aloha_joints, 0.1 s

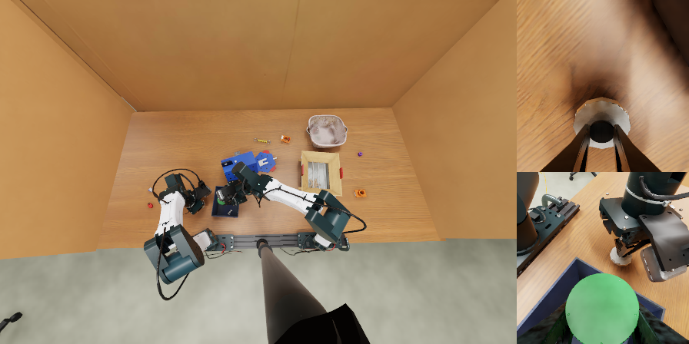R joints 54 105 67 -11 -42 -49, 179 180 132, -25 79 -56, 90 40 17, 43. L joints 26 76 37 -50 5 71, 179 320 38, 6 -8 -99, -70 -72 1, 19. Camera 19 35 896, 35 -1 -94, -2 -100 0
[0.459, 1.325, 0.651, -0.864, 0.094, 1.240, 0.20, 0.942, 1.837, 1.175, -0.193, -0.742, -0.855, 0.46]

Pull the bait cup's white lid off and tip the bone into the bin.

[0.459, 1.325, 0.651, -0.864, 0.094, 1.240, 0.00, 0.951, 1.847, 1.139, -0.174, -0.729, -0.993, 0.00]
